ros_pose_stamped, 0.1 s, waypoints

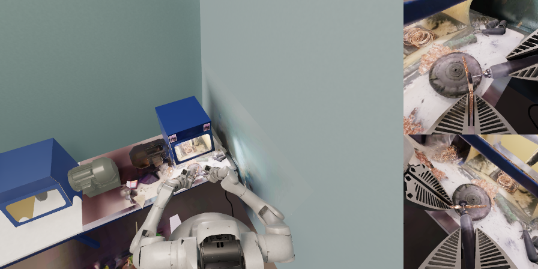R 566 4 70, 46 36 -81, 84 -47 27, 23. L 565 94 22, 53 -39 -75, -54 -84 5, 7. Camera -122 46 1322, 65 -2 -76, -6 -100 -2
right_pose: {position: {x: 0.5656, y: 0.0042, z: 0.0703}, orientation: {x: -0.802, y: -0.513, z: -0.305, w: 0.027}}
right_gripper: {position: 0.0234}
left_pose: {position: {x: 0.5651, y: 0.0940, z: 0.0219}, orientation: {x: 0.901, y: -0.253, z: 0.331, w: 0.122}}
left_gripper: {position: 0.0072}

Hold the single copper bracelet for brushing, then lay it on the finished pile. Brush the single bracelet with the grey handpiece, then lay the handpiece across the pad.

right_pose: {position: {x: 0.5677, y: 0.0056, z: 0.0739}, orientation: {x: -0.799, y: -0.515, z: -0.308, w: 0.027}}
right_gripper: {position: 0.0000}
left_pose: {position: {x: 0.5668, y: 0.0974, z: 0.0219}, orientation: {x: 0.901, y: -0.254, z: 0.332, w: 0.119}}
left_gripper: {position: 0.0000}
